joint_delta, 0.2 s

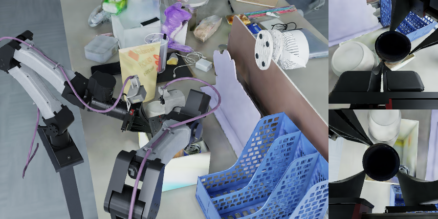R joints 37 86 71 -34 -34 -33, 252 -18 178, 8 77 -63, 99 -11 0, 85. L joints -54 56 28 11 -15 -4, 232 64 166, 76 -59 -29, -62 -79 -1, 0. Camera -184 -772 1034, 37 67 -65, 88 -48 0

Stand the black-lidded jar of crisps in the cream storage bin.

R525495475516454500495 L476516503532522471500
